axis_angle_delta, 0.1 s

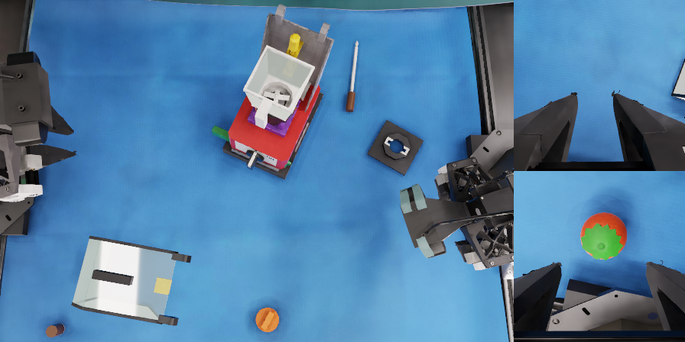R -70 -311 90, -4 -2 -100, 97 25 -4, 60. L 10 243 228, 14 -44 -89, -98 -19 -6, 24. Camera -153 3 790, 22 -1 -97, 1 -100 1

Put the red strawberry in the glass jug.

right position: 0.0 0.0 0.0; rotation: -0.75 -0.52 0.40 0.1; gripper: 6.2
left position: -0.8 0.6 -0.4; rotation: -0.14 0.49 -0.86 4.3; gripper: 2.5
